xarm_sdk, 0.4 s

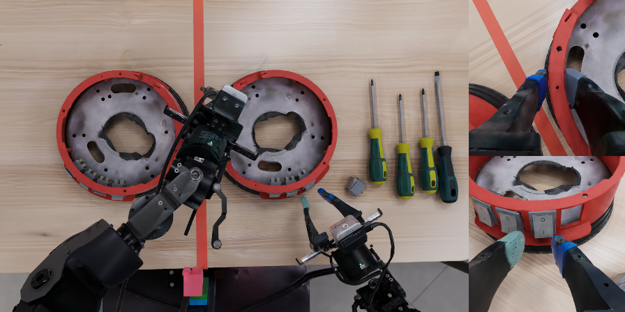R 219 -204 62, 79 44 -42, 48 -88 -2, 28. L 382 -49 65, 61 -25 -75, -48 -87 -10, 13. Camera 296 -39 808, 0 -4 -100, -2 -100 4
right.set_servo_cartesian([218.9, -203.8, 62.1, -176.9, -64.8, 25.6])
right.set_gripper_position(252)
left.set_servo_cartesian([382.0, -48.8, 65.2, -172.7, -40.6, -33.4])
left.set_gripper_position(121)

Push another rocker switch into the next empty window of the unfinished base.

right.set_servo_cartesian([215.6, -190.5, 60.8, -181.4, -64.3, 24.3])
right.set_gripper_position(247)
left.set_servo_cartesian([374.3, -48.8, 57.5, -174.0, -39.1, -32.9])
left.set_gripper_position(0)
